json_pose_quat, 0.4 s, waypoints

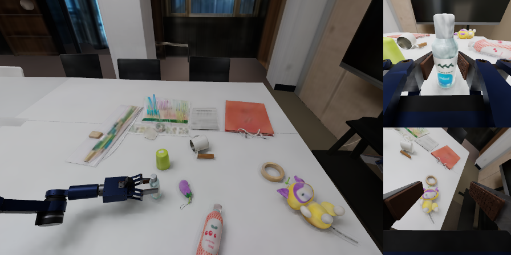R 333 -467 376, 78 -1 -63, 32 -86 41, 75. L 460 136 68, 22 -96 -20, -97 -23 1, 40. Base. Camera 19 2 688, 80 -2 -60, -3 -100 0
{"right": {"position": [0.333, -0.467, 0.376], "rotation": [0.120, 0.870, 0.240, 0.414], "gripper": 0.075}, "left": {"position": [0.460, 0.136, 0.068], "rotation": [0.397, 0.607, -0.479, 0.495], "gripper": 0.040}, "base": [0.000, 0.000, 0.000]}

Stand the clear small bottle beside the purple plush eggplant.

{"right": {"rotation": [0.120, 0.869, 0.239, 0.417]}, "left": {"position": [0.459, 0.135, 0.063], "rotation": [0.396, 0.605, -0.482, 0.494], "gripper": 0.060}, "base": [0.000, 0.000, 0.001]}
